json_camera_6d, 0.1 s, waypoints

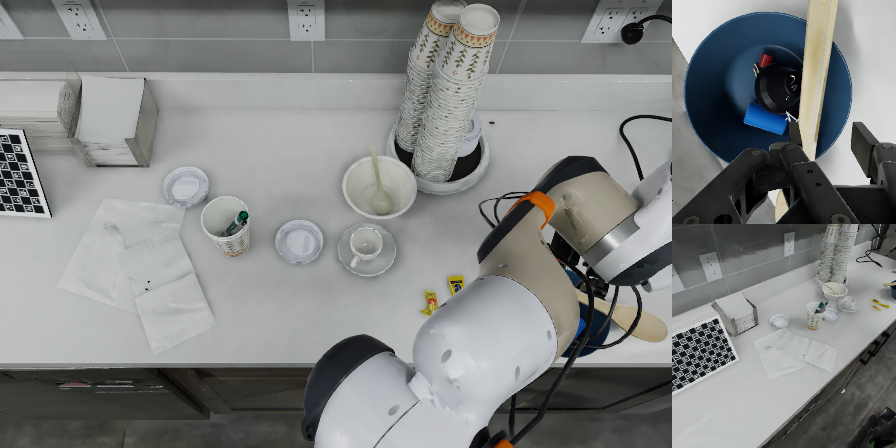R 434 89 992, 0 43 90, 42 -82 39, 40. Camera 1075, 1 -46 -89
{"arm": {"position": [0.434, 0.089, 0.992], "rotation": [-0.909, -0.376, 0.177, 0.416, -0.822, 0.388], "gripper": 0.040}}

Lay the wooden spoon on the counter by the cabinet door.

{"arm": {"position": [0.445, 0.090, 0.997], "rotation": [-0.898, -0.399, 0.188, 0.440, -0.796, 0.415], "gripper": 0.040}}
